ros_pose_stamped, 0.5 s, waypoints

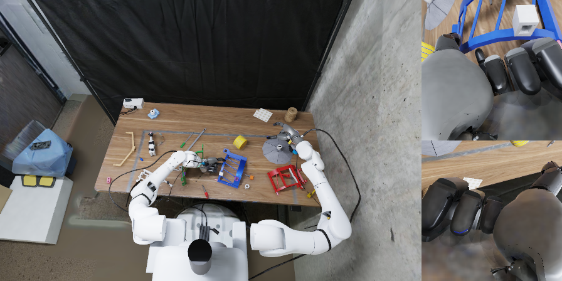R 605 -341 269, 15 52 -84, -89 44 12, 96, tips -85 -111 228, -84 -225 226, -31 -138 134, -12 -143 127, 7 -146 125. L 505 -76 60, 4 -100 -4, -10 3 -99, 30, tips -52 151 220, -53 192 221, -18 147 127, 0 153 117, 17 159 112. Camera -125 -11 1378, 51 2 -86, 5 -100 1
right_pose: {position: {x: 0.6055, y: -0.3413, z: 0.2688}, orientation: {x: -0.493, y: 0.823, z: 0.195, w: 0.206}}
right_gripper: {position: 0.0960}
right_thumb: {thumb_x: -0.0855, thumb_y: -0.1114, thumb_z: 0.2282}
right_index: {index_x: -0.0839, index_y: -0.2253, index_z: 0.2262}
right_middle: {middle_x: -0.0306, middle_y: -0.1376, middle_z: 0.1344}
right_ring: {ring_x: -0.0122, ring_y: -0.1427, ring_z: 0.1270}
right_little: {little_x: 0.0066, little_y: -0.1462, little_z: 0.1253}
left_pose: {position: {x: 0.5051, y: -0.0760, z: 0.0596}, orientation: {x: 0.052, y: -0.718, z: 0.694, w: 0.021}}
left_gripper: {position: 0.0300}
left_thumb: {thumb_x: -0.0519, thumb_y: 0.1512, thumb_z: 0.2197}
left_index: {index_x: -0.0528, index_y: 0.1918, index_z: 0.2209}
left_middle: {middle_x: -0.0178, middle_y: 0.1470, middle_z: 0.1266}
left_ring: {ring_x: -0.0004, ring_y: 0.1529, ring_z: 0.1172}
left_little: {little_x: 0.0172, little_y: 0.1589, little_z: 0.1121}

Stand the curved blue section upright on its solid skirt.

right_pose: {position: {x: 0.6055, y: -0.3413, z: 0.2689}, orientation: {x: -0.493, y: 0.823, z: 0.195, w: 0.207}}
left_pose: {position: {x: 0.5064, y: -0.0796, z: 0.0703}, orientation: {x: 0.050, y: -0.718, z: 0.694, w: 0.019}}
left_gripper: {position: 0.0000}
left_thumb: {thumb_x: -0.0464, thumb_y: 0.1616, thumb_z: 0.2157}
left_index: {index_x: -0.0476, index_y: 0.1769, index_z: 0.2168}
